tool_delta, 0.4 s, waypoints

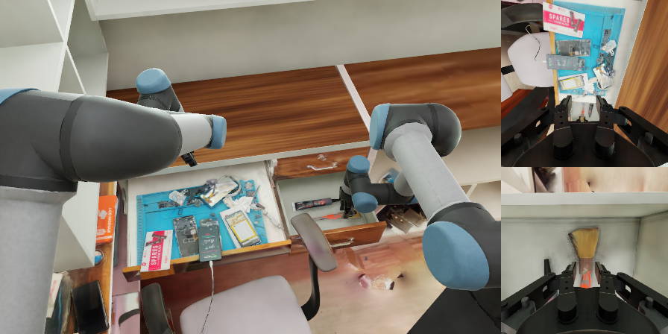R 376 1383 933, 0 100 0, 17 0 -99, 33. L -174 898 800, 20 98 6, -27 0 96, 42. Camera 1431, 0 77 64, 100 0 0

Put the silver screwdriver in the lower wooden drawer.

R427521383500500528490 L500500500500500500501
